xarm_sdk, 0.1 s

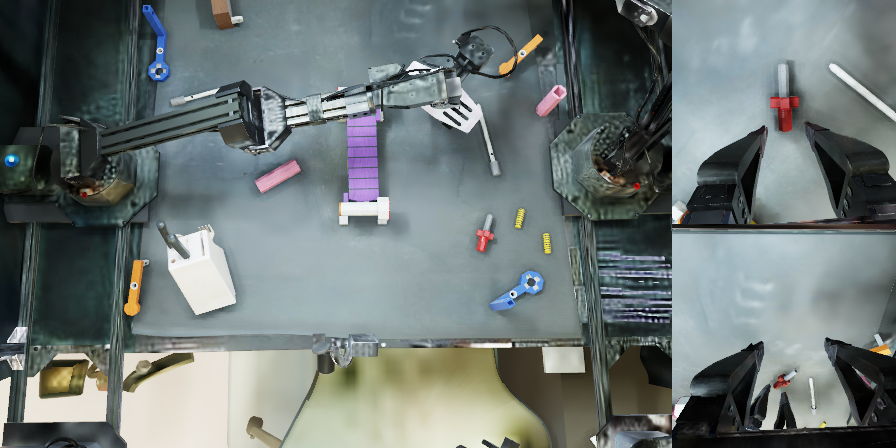R 315 -189 123, 0 0 -100, 4 -100 0, 62. L 118 -162 32, 25 -21 -95, -65 -76 -1, 38. Camera -291 28 1039, 18 1 -98, -1 -100 -1
right.set_servo_cartesian([315.3, -188.6, 122.6, 179.9, 0.1, 2.1])
right.set_gripper_position(843)
left.set_servo_cartesian([118.3, -161.5, 32.2, -179.6, -18.9, -40.7])
left.set_gripper_position(510)

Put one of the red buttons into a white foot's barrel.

right.set_servo_cartesian([315.4, -188.5, 122.7, 179.9, 0.0, 2.1])
right.set_gripper_position(850)
left.set_servo_cartesian([120.3, -163.5, 25.5, -179.6, -19.1, -40.9])
left.set_gripper_position(498)
